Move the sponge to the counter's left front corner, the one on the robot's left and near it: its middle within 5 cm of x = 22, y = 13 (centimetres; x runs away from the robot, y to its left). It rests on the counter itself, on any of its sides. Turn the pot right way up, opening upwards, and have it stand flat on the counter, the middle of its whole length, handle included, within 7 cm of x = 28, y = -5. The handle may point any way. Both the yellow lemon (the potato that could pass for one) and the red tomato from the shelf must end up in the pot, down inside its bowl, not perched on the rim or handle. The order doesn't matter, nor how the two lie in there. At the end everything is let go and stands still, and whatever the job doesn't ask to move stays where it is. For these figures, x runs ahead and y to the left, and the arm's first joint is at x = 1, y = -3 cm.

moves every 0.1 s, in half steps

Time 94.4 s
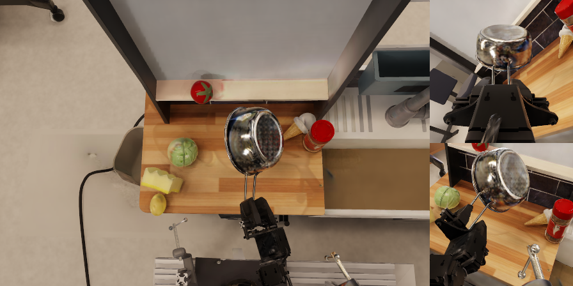C577 R502668260474512596446416496027

R498494499477510599490
R498494499478510597490
R500494500477512599490
R502494501477512599490
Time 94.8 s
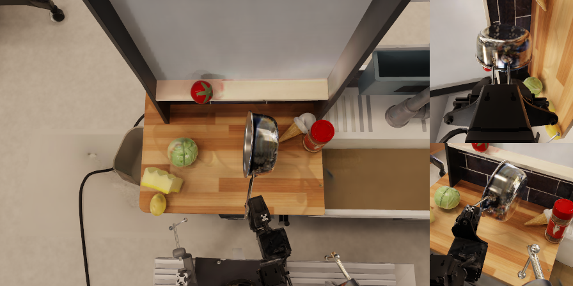C577 R502668260474512596521404518027

R500494500477512599490
R498494499478512597490
R500494500477512599490
R502494501477512599490
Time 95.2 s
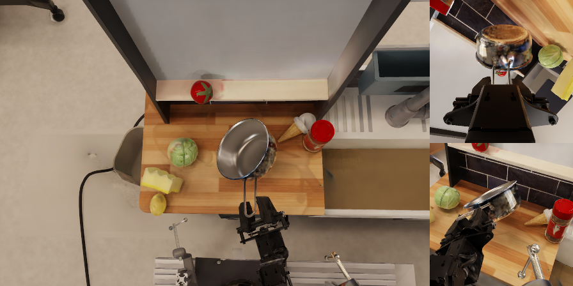C577 R502668260475512596583452528027

R499512513479514563490
R496532524478512525490
R495540526476510516490
R492540523480510517490
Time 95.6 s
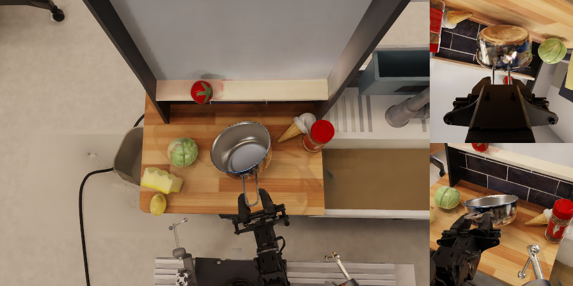C577 R502674264481520596594477524028

R494542519480510522490
R491550516475510522490
R494532508484506511490
R496526505487504510490
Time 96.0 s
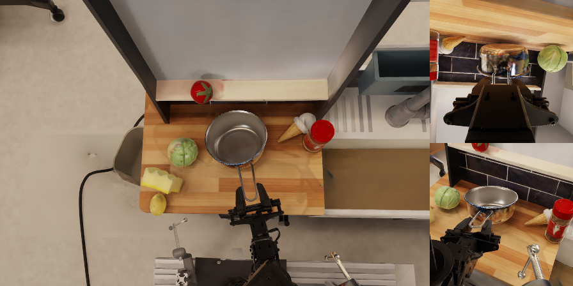C577 R501681266484529594598492519028

R499528506488506512490
R499530506489506510490
R500518504493504506490
R501512503
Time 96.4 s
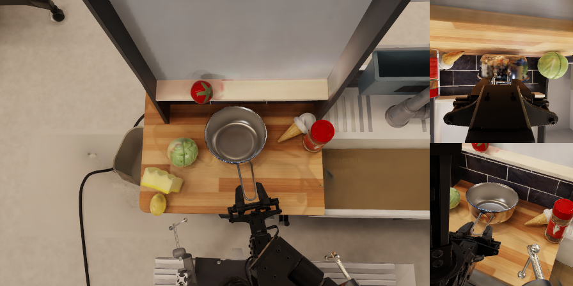C577 R501685267484534593599499517027

R501512503498502499490
R501516503
R501516503496502500490
R502516501494504499490
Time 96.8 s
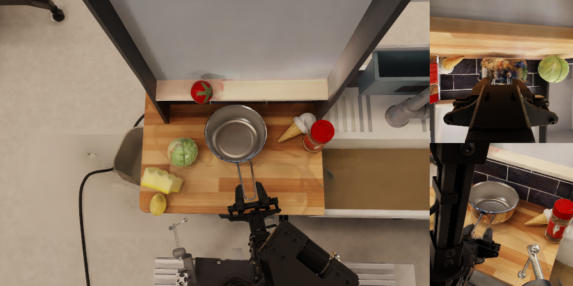C577 R501688268485535592599500516028

R502516501
R502510501498502499521
R502504501498500499521
R504500502500502500517
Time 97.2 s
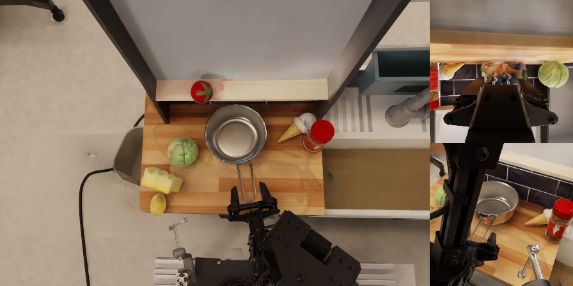C577 R501690267485538591599501516046

R503498503
R503496503
R503496503
R502498501
